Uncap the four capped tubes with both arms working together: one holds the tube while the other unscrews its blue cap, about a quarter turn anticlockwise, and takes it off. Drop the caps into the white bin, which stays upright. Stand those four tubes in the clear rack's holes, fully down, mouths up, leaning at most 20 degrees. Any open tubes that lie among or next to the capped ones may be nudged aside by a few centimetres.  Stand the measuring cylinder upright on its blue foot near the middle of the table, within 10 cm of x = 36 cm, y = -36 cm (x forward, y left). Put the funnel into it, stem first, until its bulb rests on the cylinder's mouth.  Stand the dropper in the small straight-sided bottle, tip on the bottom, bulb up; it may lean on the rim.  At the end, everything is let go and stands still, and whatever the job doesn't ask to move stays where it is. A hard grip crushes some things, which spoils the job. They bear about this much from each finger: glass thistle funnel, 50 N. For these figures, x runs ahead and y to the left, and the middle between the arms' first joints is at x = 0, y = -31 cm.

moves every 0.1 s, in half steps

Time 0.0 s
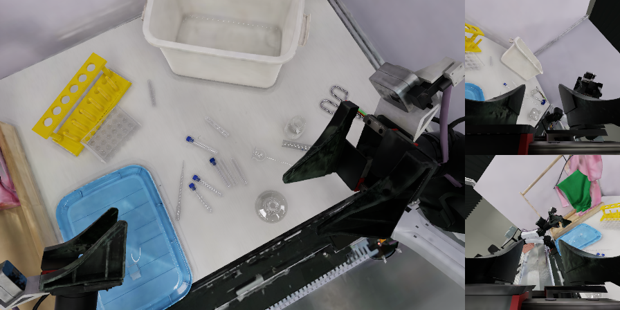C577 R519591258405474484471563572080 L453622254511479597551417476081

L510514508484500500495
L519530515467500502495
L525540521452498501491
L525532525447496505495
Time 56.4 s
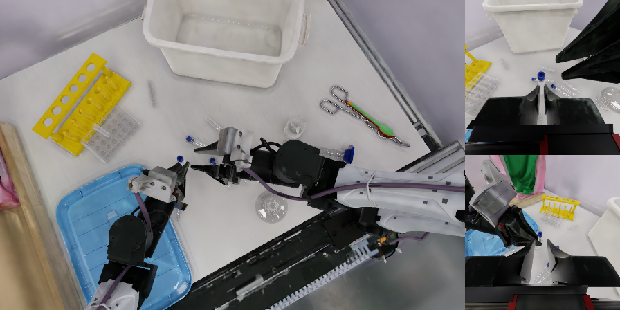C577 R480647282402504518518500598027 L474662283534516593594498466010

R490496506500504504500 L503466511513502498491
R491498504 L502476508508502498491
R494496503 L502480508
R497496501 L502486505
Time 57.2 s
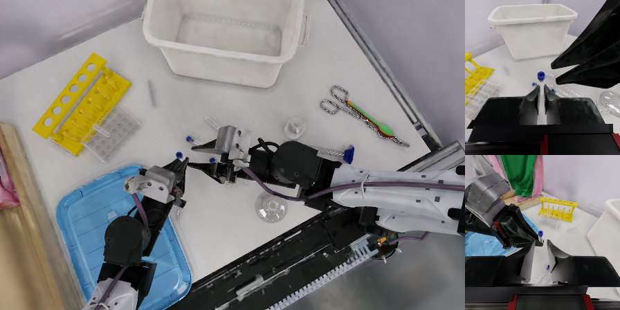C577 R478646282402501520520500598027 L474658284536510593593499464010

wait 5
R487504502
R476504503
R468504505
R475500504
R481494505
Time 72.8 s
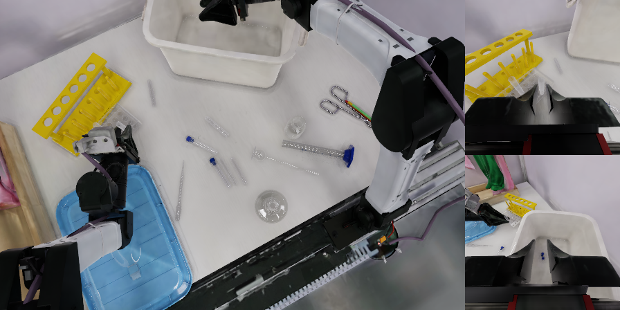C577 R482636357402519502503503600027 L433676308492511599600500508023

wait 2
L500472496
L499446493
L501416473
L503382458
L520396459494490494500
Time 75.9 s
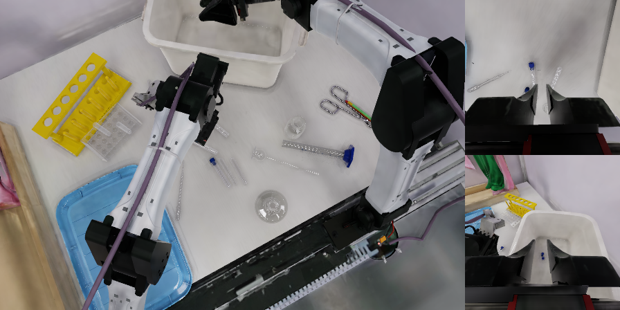C577 R482636357402519502503503600027 L480679304479597515545496589023

L495506463468492471500
L492502473478494479500
L496504470477498480500
L500502468478502479500
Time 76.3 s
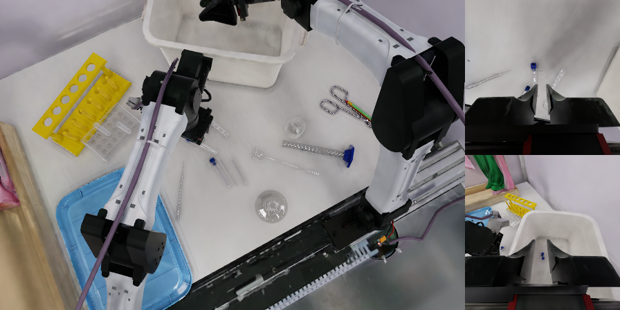C577 R482636357402519502503503600027 L480681303490599507541498591023

L501506469477504476500
L497510473478504474500
L493502476481504480500
L495494477486504488500
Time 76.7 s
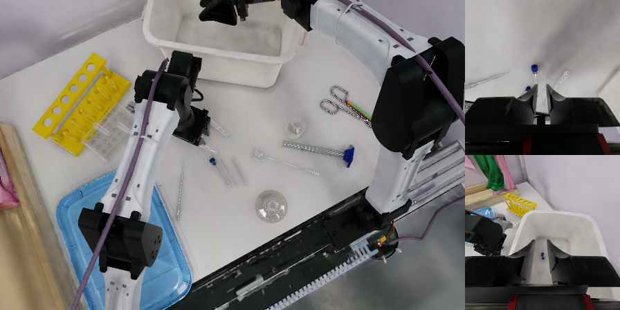C577 R482636357402519502503503600027 L479684302500600501541499591023

L499486477489504494500
L501484478490504497500
L498484478492504498500
L498484478492504498500
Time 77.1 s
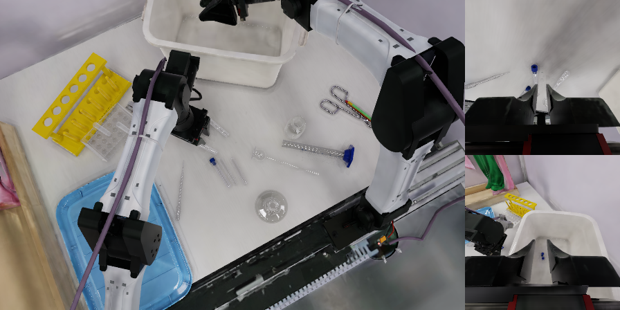C577 R482636357402519502503503600027 L480684302502600500541499591023

L496488477491504500500
L496488482493502501500
L495490488
L497494496
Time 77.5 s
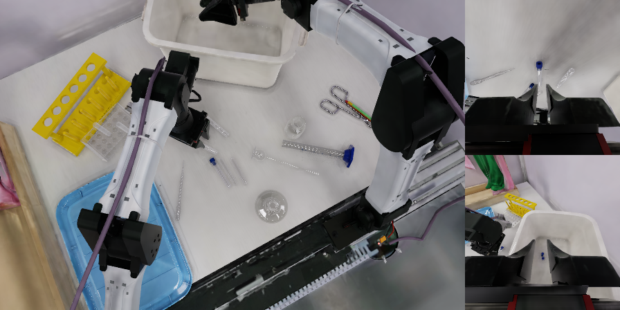C577 R482636357402519502503503600027 L479682300502600496542502590023

hold
hold
hold
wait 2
L500514500500500496500
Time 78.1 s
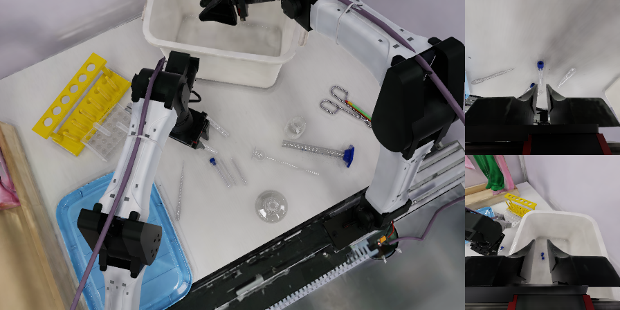C577 R482636357402518502503503600027 L479683299502600496543503590023

L504524497499502493500
L503532495498504492500
L505518503503504490500
L507500513508502490500
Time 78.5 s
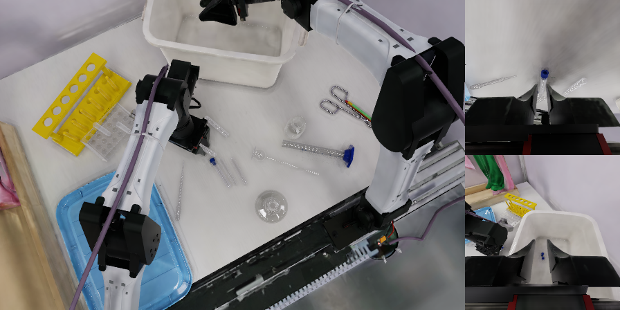C577 R482636357402518502503503600027 L479689297503599490543507590023

L507498513508502493500
L505502512507502495500
L504506509506502497500
L503512506506500497500
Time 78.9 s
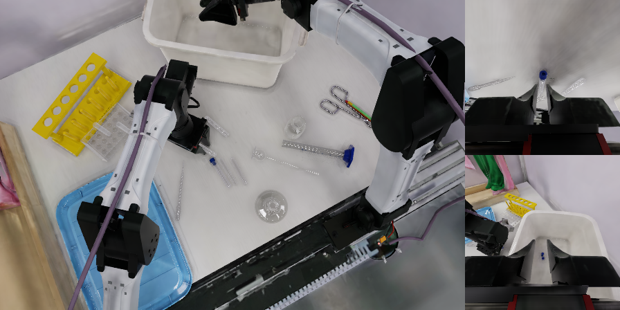C577 R482636357402518502503503600027 L480689297506599491544506590023

L503514506
L503514506
L505514507
L504514505
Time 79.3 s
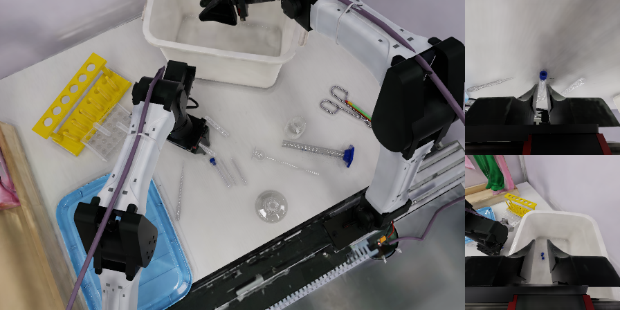C577 R482636357402518502503503600027 L480689297507599492544504590023

L504514505
L503514506
L504514505
L504512505
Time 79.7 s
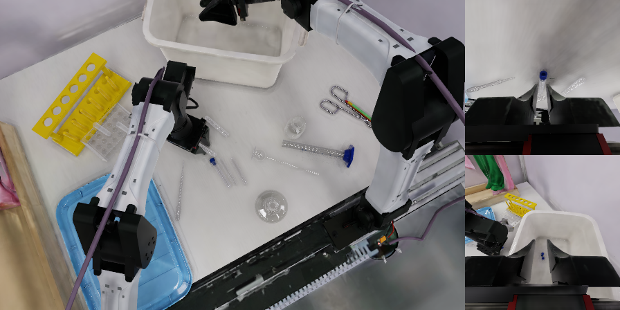C577 R482636357402518502503503600027 L480689297508599493544503590023

L503512506
L503512506
L502512505
L500512504
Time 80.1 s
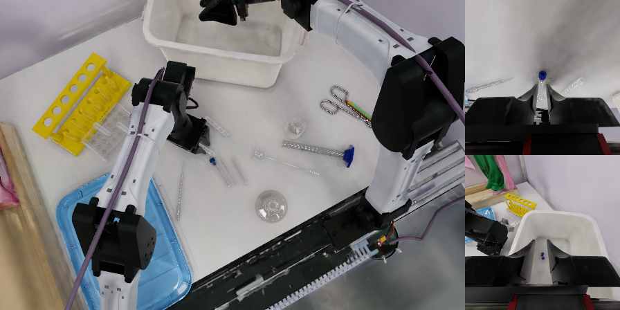C577 R482636357402518502503503600027 L480689297508599493544503590023

L500512504
L500510504
L498512504
L498512504
L498510504
L498510504
L498510504
L498510504
L498510504
L498510504499500502477
L498510504499500502477
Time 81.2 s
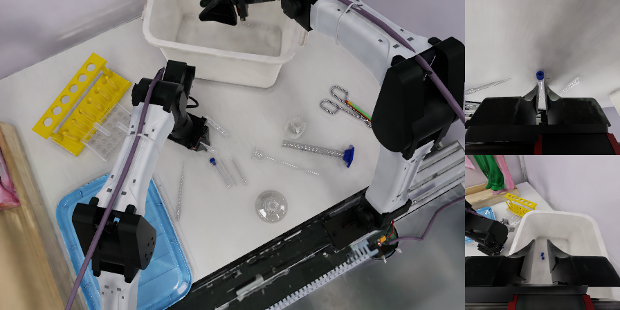C577 R482636357402518502503503600027 L480689299509599495544500590013

L496510498498500504486
L494510490494500506491
L494510490494500506491
L494510490495500504491
L493480492501504507491
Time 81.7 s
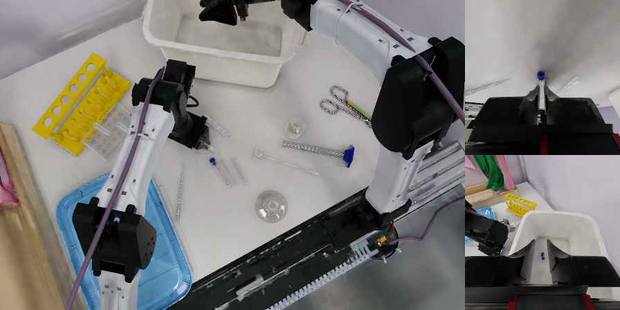C577 R482636357402518502503503600027 L480689299509599496544500590011

L493450492509510509491
L493448492509510509491
L492428493520516513491
L491406491530524516491
L488398489541530520491
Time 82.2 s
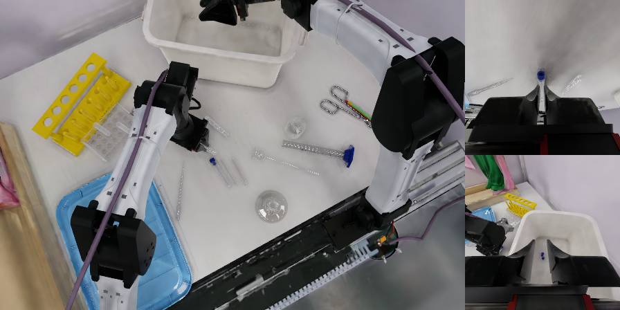C577 R482636357402518502503503600027 L479689297503600498549500587011

L492392493551534519491
R496486486501502503500 L497392505559536514491
R495472472 L500396516565538511491
R491458454500504504500 L500404521565538511491
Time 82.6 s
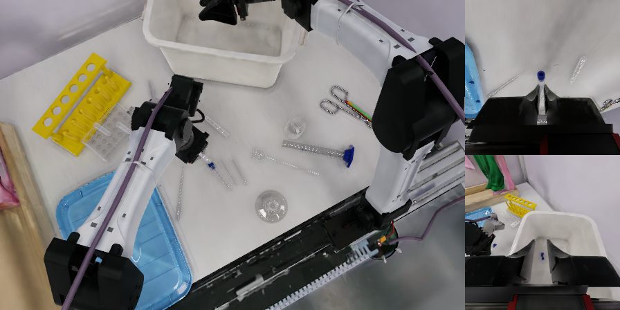C577 R482635357402518503503503600027 L477682292494599515563492578011

R493450439500506504500 L500414521565538511491
R484456418500508504500 L502414522565538511491
R479468406499508506500 L504414523565538511491
R482488429497508505500 L507416529556530506491
